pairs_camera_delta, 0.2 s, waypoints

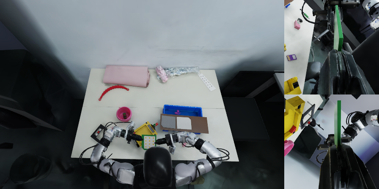R 87 296 899, -96 24 14, -9 22 -97, 4. L -2 276 903, 96 27 -3, -9 22 -97, 4. Camera 1146, -1 -47 -88

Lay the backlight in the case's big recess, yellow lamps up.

R: position x=+0 y=+1 z=+0 rotation rx=-0.1 ry=+0.4 rz=+0.3 grip=-4 | L: position x=-7 y=-2 z=+1 rotation rx=-0.3 ry=+0.1 rz=+0.2 grip=+28
